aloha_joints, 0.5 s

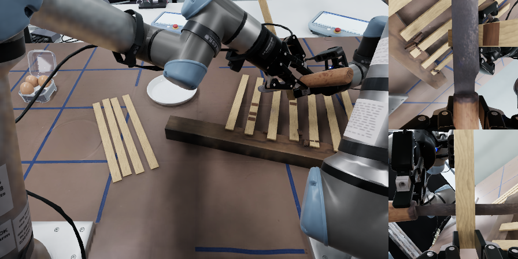R joints 64 -51 95 -40 -54 -145, 424 -261 150, -46 89 6, 68 40 -61, 23. L joints -124 -111 -108 -15 47 -95, 373 -253 230, -1 -81 -59, 74 -41 54, 30. Camera -149 -14 601, 70 3 -71, 2 -100 -3
[-2.162, -1.938, -1.878, -0.259, 0.829, -1.660, 0.34, 1.112, -0.899, 1.650, -0.695, -0.945, -2.528, 0.26]

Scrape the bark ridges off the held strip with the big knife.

[-2.098, -1.885, -1.761, -0.471, 0.792, -1.590, 0.00, 1.112, -0.899, 1.650, -0.694, -0.946, -2.528, 0.00]
